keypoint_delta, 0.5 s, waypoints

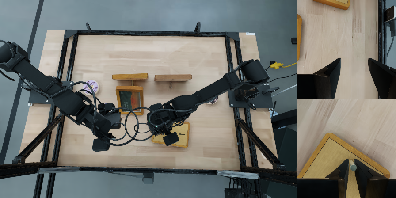R 38 843 118, -31 93 -22, -41 8 91, 7. L -149 743 89, 38 89 -24, -1 -26 -97, 38. Camera 884, -1 95 30, 100 1 0

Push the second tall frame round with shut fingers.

R515484506506500488495502512 L526511488506499501504500510
